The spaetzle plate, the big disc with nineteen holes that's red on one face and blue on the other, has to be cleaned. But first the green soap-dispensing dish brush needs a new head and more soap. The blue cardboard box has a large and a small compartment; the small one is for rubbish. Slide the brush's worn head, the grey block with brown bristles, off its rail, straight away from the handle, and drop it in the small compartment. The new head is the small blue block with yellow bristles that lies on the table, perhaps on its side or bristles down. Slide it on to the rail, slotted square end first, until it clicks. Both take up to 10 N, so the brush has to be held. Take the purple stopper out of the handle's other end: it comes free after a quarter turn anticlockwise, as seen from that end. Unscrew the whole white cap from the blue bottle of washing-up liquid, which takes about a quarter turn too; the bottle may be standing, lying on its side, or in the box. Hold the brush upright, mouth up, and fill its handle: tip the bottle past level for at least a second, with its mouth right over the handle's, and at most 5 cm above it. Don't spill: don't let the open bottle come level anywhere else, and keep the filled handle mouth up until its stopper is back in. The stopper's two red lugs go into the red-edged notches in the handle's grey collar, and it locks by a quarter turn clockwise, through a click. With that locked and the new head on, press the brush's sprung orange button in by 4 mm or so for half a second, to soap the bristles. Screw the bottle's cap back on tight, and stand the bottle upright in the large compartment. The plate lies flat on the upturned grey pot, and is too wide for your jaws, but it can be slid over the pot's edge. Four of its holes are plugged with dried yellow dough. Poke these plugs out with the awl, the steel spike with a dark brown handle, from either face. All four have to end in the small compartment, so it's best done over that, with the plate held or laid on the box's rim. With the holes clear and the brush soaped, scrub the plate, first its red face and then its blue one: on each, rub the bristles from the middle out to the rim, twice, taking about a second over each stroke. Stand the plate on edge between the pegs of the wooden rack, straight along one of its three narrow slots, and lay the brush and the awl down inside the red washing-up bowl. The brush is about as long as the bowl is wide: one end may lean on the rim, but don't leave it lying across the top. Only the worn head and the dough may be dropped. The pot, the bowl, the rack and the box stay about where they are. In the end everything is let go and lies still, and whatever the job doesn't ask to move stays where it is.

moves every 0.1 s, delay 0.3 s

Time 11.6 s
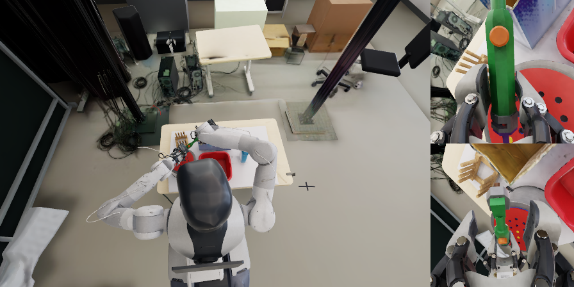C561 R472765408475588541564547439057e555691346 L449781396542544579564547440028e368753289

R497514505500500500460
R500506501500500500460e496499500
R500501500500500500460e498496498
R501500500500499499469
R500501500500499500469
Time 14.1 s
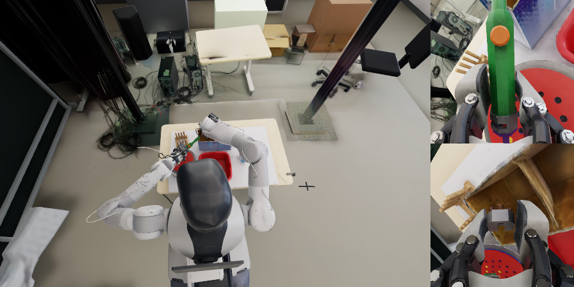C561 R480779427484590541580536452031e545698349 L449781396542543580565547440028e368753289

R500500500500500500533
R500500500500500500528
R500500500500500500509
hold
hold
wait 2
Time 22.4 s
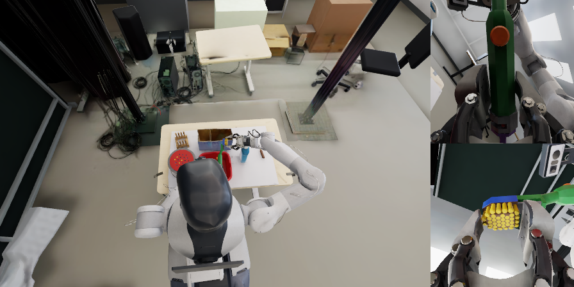C561 R513750392405529514499542409044e611709318 L512766361581457539475413458028e408787278

R500502498499499499514
R500503495499497499507
R500503495498492496505
R500502497497489494500
R499502497497488493500
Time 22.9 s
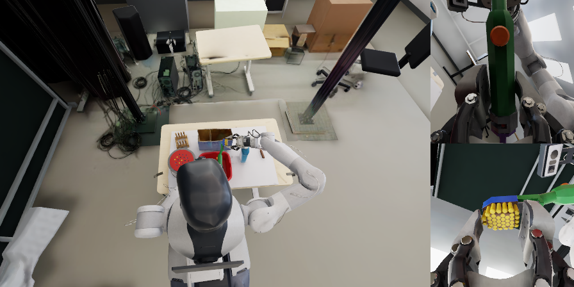C561 R513750391405530513501541409048e610709318 L512766361581457539475413458028e408787278

R499503496496489493500
R499505494497494496500
R499506492e495490501
R500506490e498489497
R500507489
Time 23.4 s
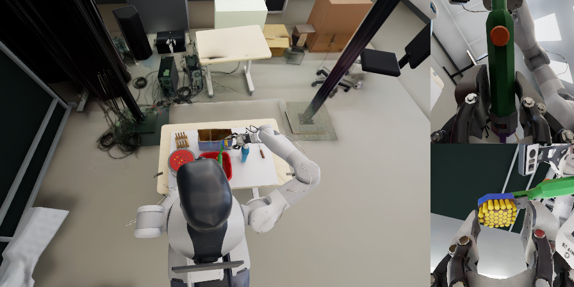C561 R513751389408539495520536409051e605705324 L512766361581457539475413458028e408787278

R500505492
R499504493
R500503493e498492498
R500503493e497490498
R500503495
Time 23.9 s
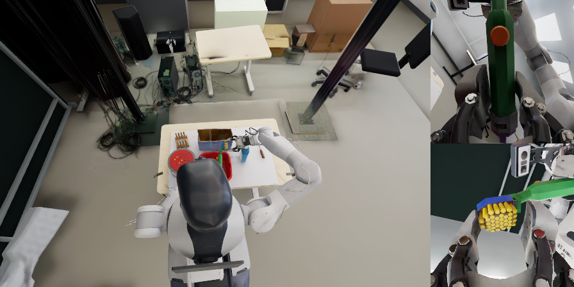C561 R513753386408539494521535409050e605702323 L512766361581457539475413458028e408787278

R500502496
R499502497
R499502497
R499502497
R499502497
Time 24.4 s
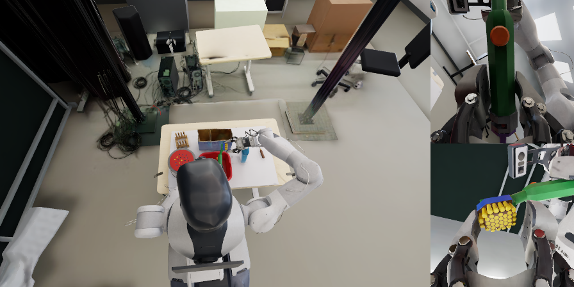C561 R513753384408539495521536409051e604700322 L512766361581457539474413458028e408787278

R499502497
R499501497
R499501497
R500501497
R500501498
R499501498
R499502498
R500502498
R500501498499499500509
R500501498500499500509
R499501499500500499505
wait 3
R509496501 L495498507498497499490
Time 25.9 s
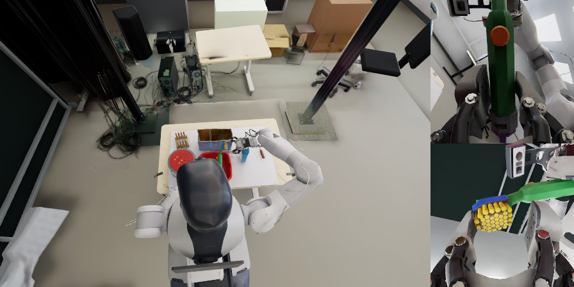C561 R513754384408540494521535409060e604700322 L512766361581457540475413458028e409787278

R519491502 L490497516496493498490
R517491508510503500466 L477494533492486496490
R508492512520505498465 L469493543489482494490
R490497508526504497476e509499484 L463492550488480493490
R475503503528504496491e506501489 L460491554487478493490
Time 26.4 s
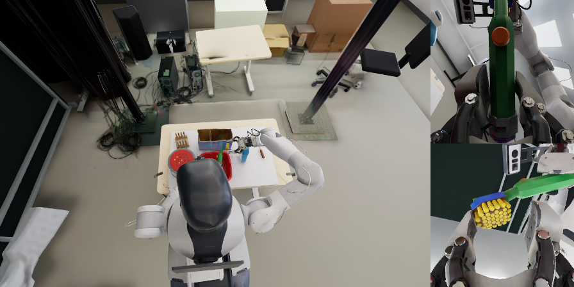C561 R517752384409540496521538410055e606700320 L509765365578457546476412460028e410787277

R468508497528503495494 L455491560486475492490e528506497
R500500500500500500495 L500500500500500500490
R500500500500500500500 L500500500500500500490
R509499527511507497500 L504516503494499503490
R496500501505501499500 L496503508497497500490
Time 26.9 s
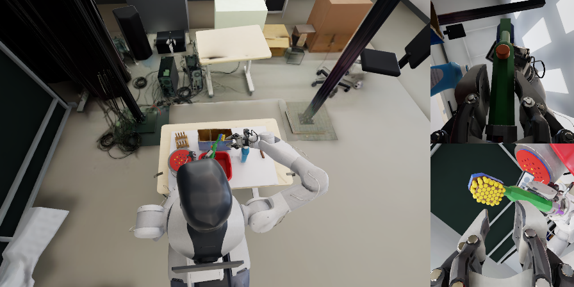C561 R515751395413543526515572432028e609701315 L498764384559464572479407471028e415788274

R500497501
R501497502 L501501499
R501498503 L501501499
R501498503 L501501499
R501498503
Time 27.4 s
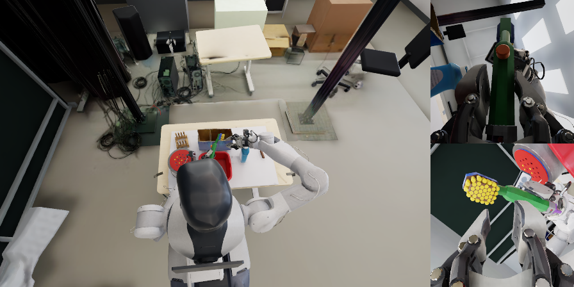C561 R514752394414544525516571432026e609700314 L497764385559464573479407471028e416789274

R501498502
R501498502
R501498502
R501498502
R501499504506497501500 L500499499495501499490
R502501507511494500500 L499497498489502498490
R503504510517491500530 L497493497482504497490
R502504512522488500530 L495491497477505496490
R503505513523488500520 L494488496477505496490
R503505513523488499500e496512513 L494488496478505497490
R502504510517491499500e498511510 L494490498485503498490
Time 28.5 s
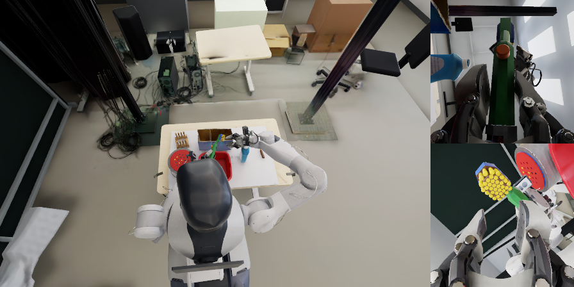C561 R515753396411539524523583450044e608702317 L497764384562479576476403493028e415788272

R502501507510495501500 L495490500491501498490
R501500504505498501500 L498496501495501499490e509502500
R501500503 L499496501
R500499502 L499499501
R501499502
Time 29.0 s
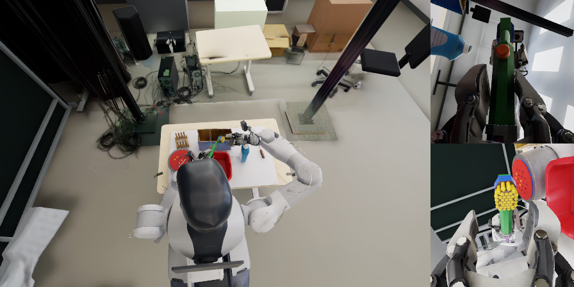C561 R516755400408533520530593480056e607706322 L496760383567500574474407524028e416788271

R500498501
R500498501
R500498502
R500498501
R500498501
R501499501
R501499501
R501498501
R501498501
R494502503
R487506505
R481508505499500500500
R481508505
R482506505
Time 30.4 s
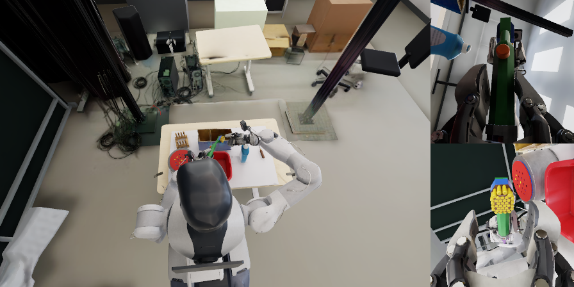C561 R514756401408533520530594481056e606706323 L495760383567500574473407524028e417789271

R485505504
R491502503500500500460
R497500502500500500460
R500498503501501501460e502505500
R501499502501500501469e503505499
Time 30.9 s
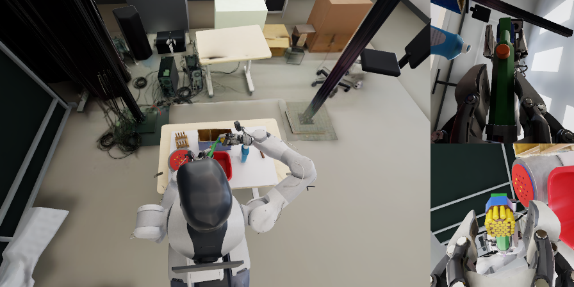C561 R506759403408534519530593480056e601705329 L495760383567500574473407524028e417789271

R501499501500500500469
R501499501500500500469
R501498502
R501498502
R501499502 L500500500500500499522
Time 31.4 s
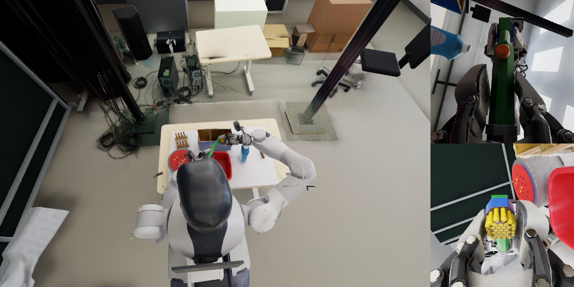C561 R505760403408533519530593480031e601706330 L495760383567500574473407524028e417789271

R500499502 L500500500500499500522
R500499502 L500501500500500500519
R500498502
R501498502
R501498502
hold
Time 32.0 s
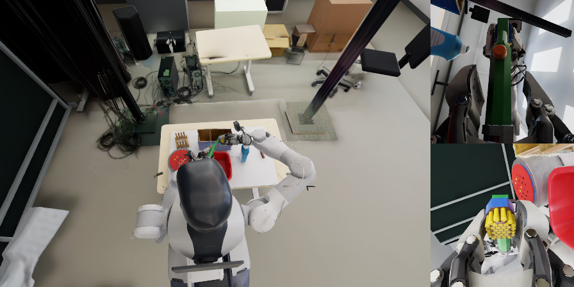C561 R505760403408534519530593480031e601706330 L495759383567499574473407524048e418789271

L501500499502505499500
L501499498504509498500
L500500499506515497500
L502499497508520496500
L500500499509521496500
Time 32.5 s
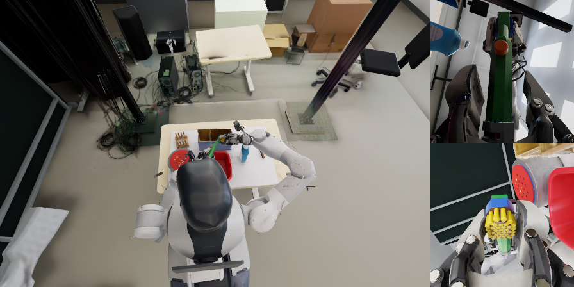C561 R505760403408533519530593480031e601706330 L496759382571497570472407524049e416788273

L501500499509521496500
L501501500508521496500
L502501499508521496500
L502502500506515498500
L502502501504510499500
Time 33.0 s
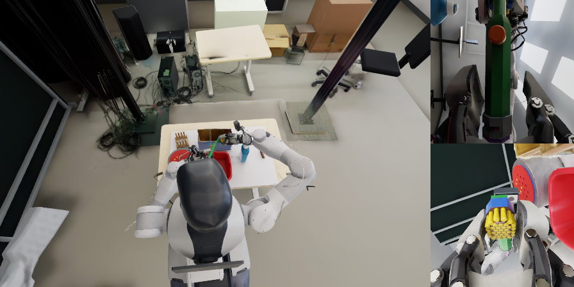C561 R506759403408533519530594480031e601706330 L497757378590481538472406520049e408786285

L502500500502505499460
L502500501500501500460
L502500500500501500463
L501500500500501500472
L501500499500500500472
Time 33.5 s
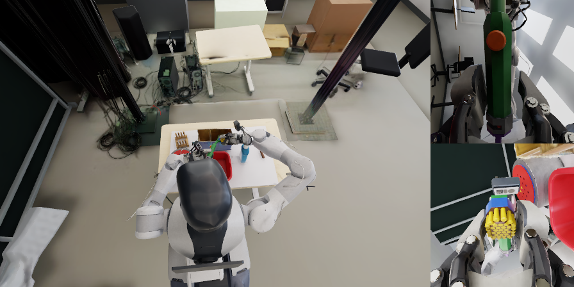C561 R506759403408533519530594481031e601706330 L497758378595475517472406518037e407783296

L502500499500500500472
hold
hold
hold
hold
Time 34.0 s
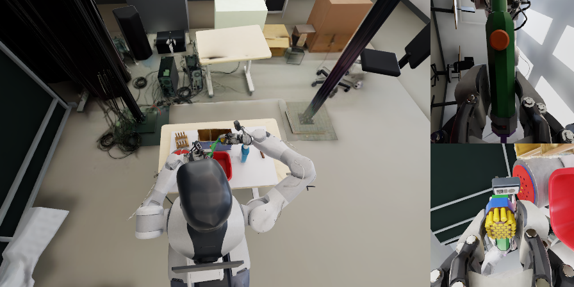C561 R506759403408533519529594481031e601706330 L497758378595475517472406518028e407783296

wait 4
R500500499500500500525
R500500499500500500525
R499500500500500500522
R500500501500501500505
hold
hold
hold
R510496499
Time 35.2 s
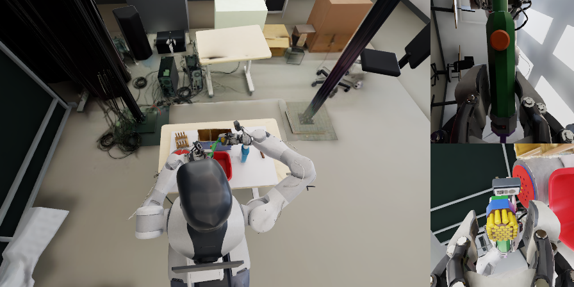C561 R505759403408533520529594480055e601706330 L498758378595475517472406518028e407783296

R518493498
R529488498
R536485497
R525473513507510497500 L495496509502494499490
R511462529513520494500e515500476 L490492518503489498490
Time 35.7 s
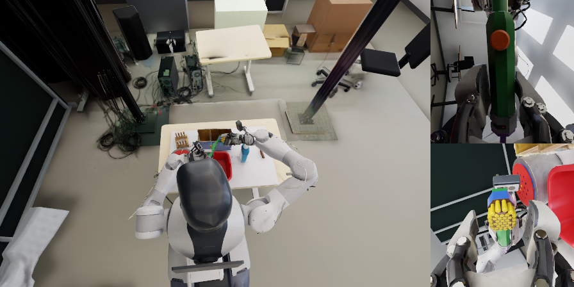C561 R510758402408533519529593480055e604707326 L498758378595475517472406518028e407783296

R500457525518520495471e514503478 L486485530506481496490
R499458521521519497471 L483481540508475495490
R497472510523518499481 L485480544508472495490
R494483501525516501500 L488482545508471496490
R486506486524513504500 L497485545508472497490
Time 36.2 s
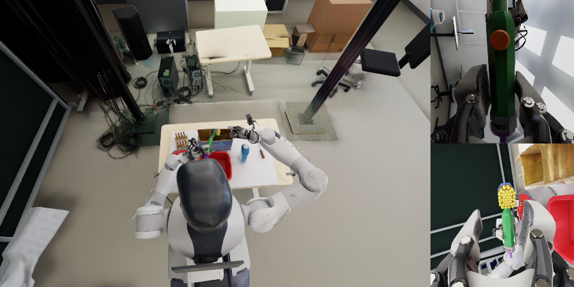C561 R519743412420533549533594490038e611708316 L493754388589470535467406505028e410784295

R481522478524511506500 L503488547507471497490
R476539472519507507500e491521526 L514492545506473497490e550499516
R475545472515505507500e482522539 L521495542505475498490e551494521
R480537478509503506500 L520499531503483499490
R484529484504501503500 L518500520502490499490
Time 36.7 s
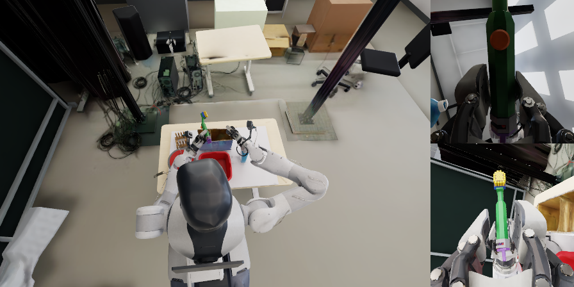C561 R515739411438497578530592527027e613713315 L490747413558459570469409472028e424786297

R492513493 L509501510500495500490
R497507498 L507500503
L502500500
hold
hold
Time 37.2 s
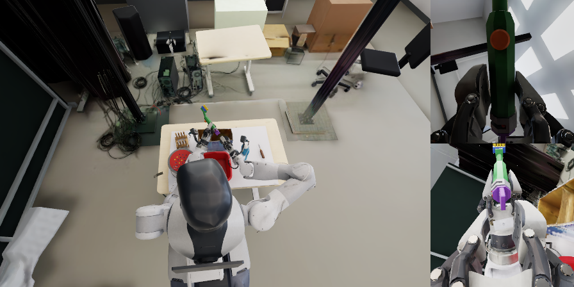C561 R508751403442483579525589538027e607719327 L497746426539455580476411462028e439783304

hold
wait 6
R495499505501499501500
R490499510
R487499514
R487499515 Le491499504
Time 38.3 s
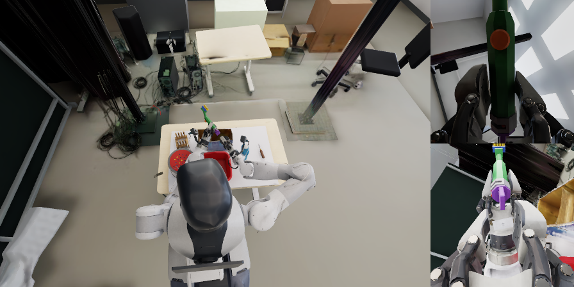C561 R508751403442482579525589539027e606719328 L497746425539455580476411462028e439783304

R489498514 Le489499505
R492498512
R495499506500499500473
R498500502500499500473
R500500501499500500485
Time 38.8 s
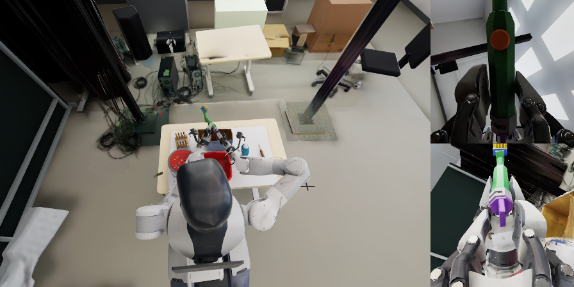C561 R502751410441481579524589539027e601719334 L497746425539455580476411462028e437783305

R500500500499500500494
R501500500500500500494e502504499
R501500500500500500494e502504499
hold
hold
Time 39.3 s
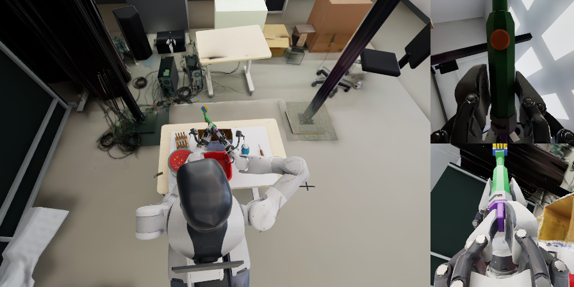C561 R501750411441481578524589539007e600718335 L497746425539455580476411462028e436783305

R500501500503502496494 L500500500498499502490
R500501500507503491494 L500500500496499505490
R500501499511503485494 L500501500493498509490
R500500499515504480494 L499502500491497512490
R500499499517505479494 L499500500490496514490e487500501
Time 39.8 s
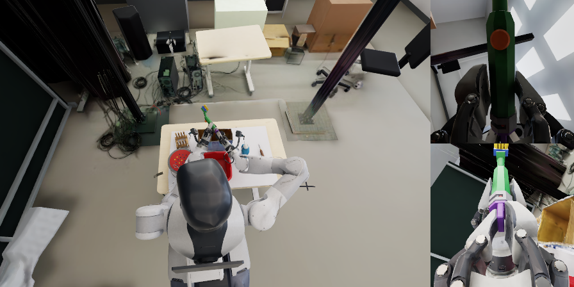C561 R501750411441481579528586542007e600719335 L498746426540458581478409464028e436783305

R499499499516505479494e499497500 L498501500490496515490e488499504
R499499499516504478494e500498499 L499500499490496515490
R500498499517504479494 L499499499489496515490
R500498500517505479494 L499499500490497514490
R500497500516505480494 L499498500491497513490
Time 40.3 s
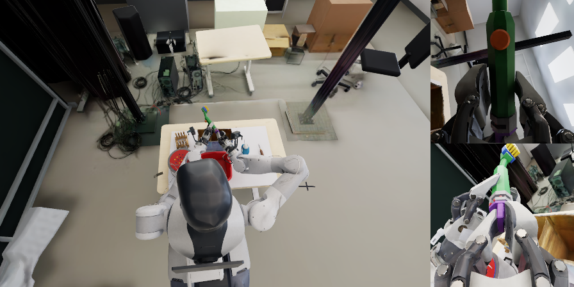C561 R501751411441482579559556558007e598716336 L498749426542483589503402481028e431783306

R500498500512503485494 L499499500494498509490
R501498500508502490494e500498500 L500498500497499506490
R504501496504501495494e506502496 L500500500498499503490
R508501491
R509503488
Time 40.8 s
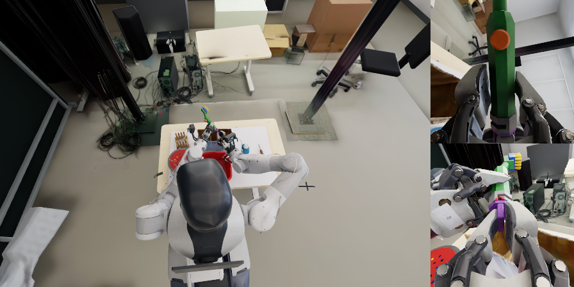C561 R501751411440482578576518562007e596712337 L497750426539507592524403497028e430781310

R510503488
R509502489
R509502489
R505501493
R502501498
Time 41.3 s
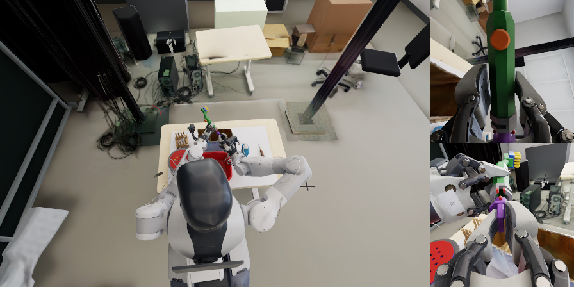C561 R505751407440482578577514562007e599713334 L497749426539508592526403498028e430780311

R501499500
hold
R509503508499497495494 L494505508499502504490
R516507515498494489494 L488511516497505509490
R535510529497491481494 L478520523495510517490
R546512535495487476494 L474525524495514522490
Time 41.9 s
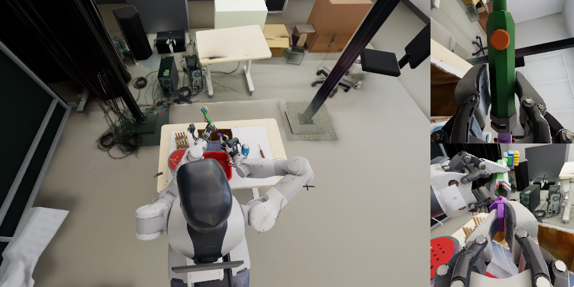C561 R506752405440482578577514562007e601713332 L497749426538508592526403498028e430780311

R562513537496488472494e511483476 L478526509497517524490
R565514531496488471494e506489484 L489525492498521524490
R569515523495490472494 L500524472500524523490
R569516516495490472494 L504523460502524522490
R569520508494492474494 L511522448503524520490
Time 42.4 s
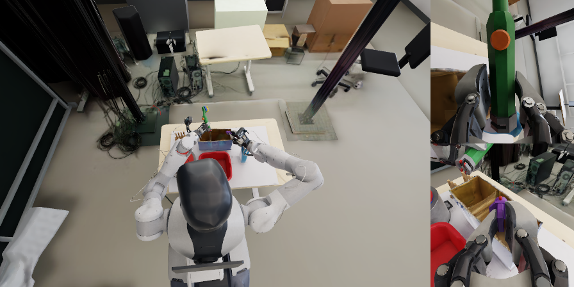C561 R521760415423513562562497578007e605703323 L490760433552527581552415495028e413770322

R569523503494494475494e501501499 L515521442504524518490e478494491
R566526497493495476494e504505499 L517520439505524515490e483498489
R563526495493496479494 L517520438504522513490
R559530490491497479494 L517521439504520513490
R558535485490497478494 L518519438505520513490
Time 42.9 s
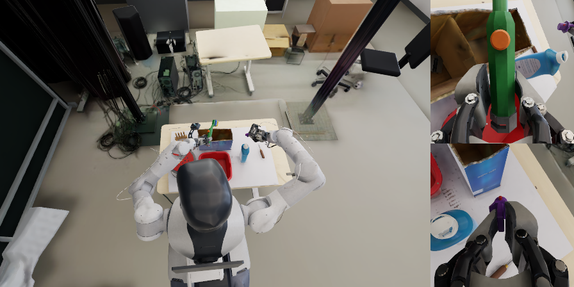C561 R558773418432560541539482590007e604699322 L493773408569549553571442461028e396762322

R554540479488496476494 L519519438506520512490
R551542475487496475494 L519519439506519511490e498505494
R542544467485495473494 L520520439506519510490e503508495
R535545460483494472494 L523520438505519509490
R520544459485493477494 L524522439505518510490
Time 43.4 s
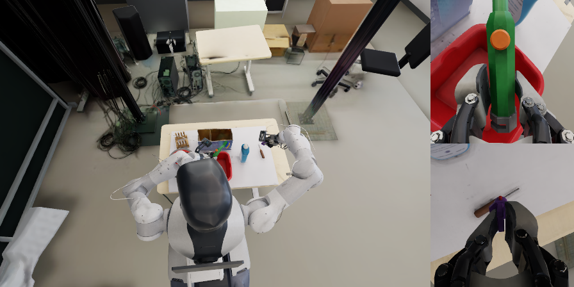C561 R584788412456586526526485595007e602700325 L500782380572560535564460435028e390760318

R512543460487494481494 L525522439506518510490
R505536474492496490494e481502518 L527523441507519509490
R501529489497498497494e486507515 L529524443507519509490e526512507
R503520496 L535527449507518509490e537514511
R502514498 L542528454507518508490
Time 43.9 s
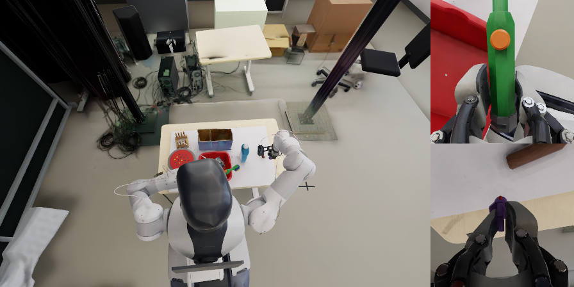C561 R599811394497600499512502599007e593698333 L512793349569570519543482412028e395763319

R501506500 L549528480507516507490
L553525503506513506490
Re491497505 L550517530504506503490
Re489496506 L545510543502502500490e546499507
R503500499 L539504555501499499490e541497504
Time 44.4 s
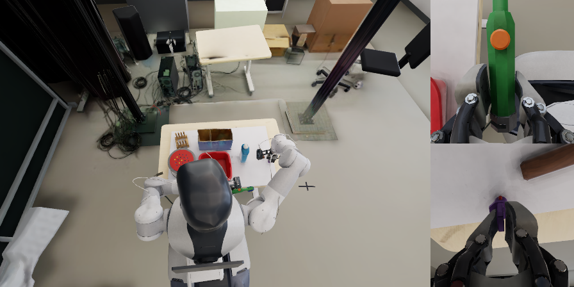C561 R600818392499600497511503599007e590700337 L532806330563577509515499401028e415767325

R502501498 L537501557499497498490
L525514544499497498490
L514529531499497499490
Re491498505 L503534514
Re489497505 L500528504
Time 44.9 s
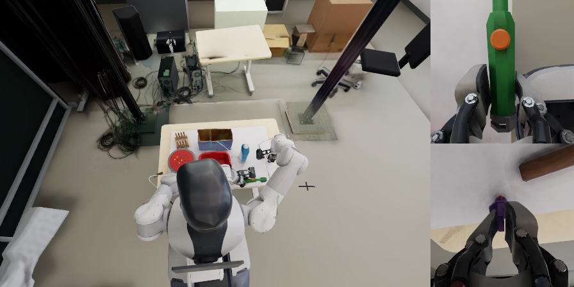C561 R599818392499600497511503599007e587699339 L554810350565576509511502401028e437765329

R502500498 L499519500
R502501498 L499514500
L499507500
L499503500
L499502500
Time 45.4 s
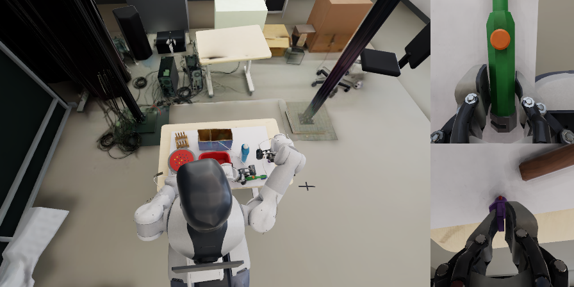C561 R599818392499600497511503599007e585699340 L557821356565575509513501401028e442766328

L499502500
L499502500
L499502500
L499502500
L499502500
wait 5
R500500500500500500524 L499501500500500500522
R500500500500500500524 L499501500500500500522
R500500500500500500519 L499501500500500500519
hold
hold
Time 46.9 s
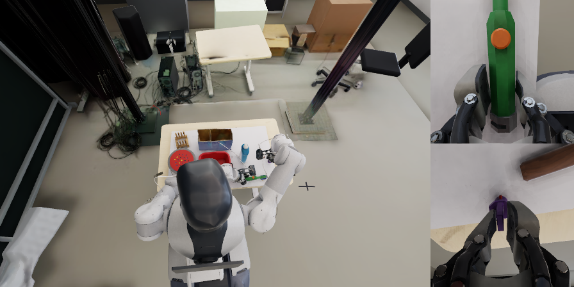C561 R600818392499600497512503599011e585699340 L557822356565575509513501401030e442766328

hold
hold
R500488501 L494490500
R500477501 L488482499
R501464502 L484468506505506500500
R500459499500500502500 L481459511509512502500
